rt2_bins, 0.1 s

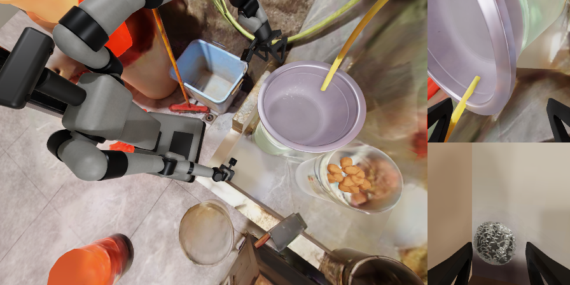R 417 -110 26, -10 28 -96, 91 -35 -20, 51. L 564 339 551, 57 -27 -77, -53 60 -60, 88. Camera 465 -149 1063, -16 21 -97, 98 17 -12

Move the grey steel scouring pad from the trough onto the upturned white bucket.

0 128 127 128 127 126 128 112 128 128 128 128 128 128 0
